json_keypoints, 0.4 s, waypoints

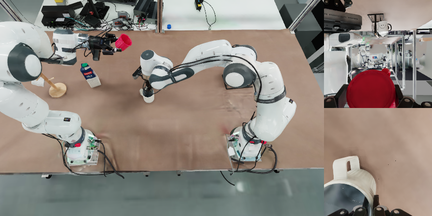R 336 79 83, 0 -1 -100, 83 -56 0, 5. L 468 242 368, -1 -99 -12, 100 -1 0, 66. Camera -280 28 1127, 41 -2 -91, -2 -100 1
{"right": {"points": [336.1, 80.4, 202.6, 325.3, 86.2, 82.6, 346.3, 72.2, 82.7]}, "left": {"points": [468.8, 361.4, 381.8, 510.7, 241.9, 368.0, 425.2, 242.5, 367.9]}}

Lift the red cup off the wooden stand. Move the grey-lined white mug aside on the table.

{"right": {"points": [335.6, 82.0, 202.7, 327.6, 86.9, 82.7, 344.2, 75.7, 82.8]}, "left": {"points": [465.6, 355.1, 391.4, 489.9, 235.8, 380.6, 444.1, 235.3, 380.6]}}
